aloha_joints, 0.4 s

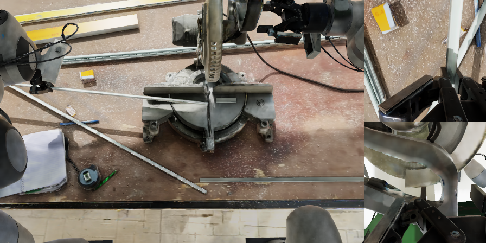R joints 97 -79 -85 -112 13 120 -89, 583 -213 420, 1 100 1, -100 1 1, 65. L joints 12 15 1 -121 -1 136 -69, 556 428 118, -2 -2 -100, -99 14 1, 13. Camera 29 -13 1097, 38 0 -93, -2 -100 0
[0.211, 0.270, 0.012, -2.117, -0.015, 2.374, -1.201, 0.15, 1.700, -1.384, -1.482, -1.955, 0.220, 2.100, -1.562, 0.73]

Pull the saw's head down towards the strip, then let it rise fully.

[0.195, 0.229, 0.030, -2.199, -0.013, 2.425, -1.326, 0.00, 1.728, -1.373, -1.480, -1.967, 0.222, 2.148, -1.568, 0.73]
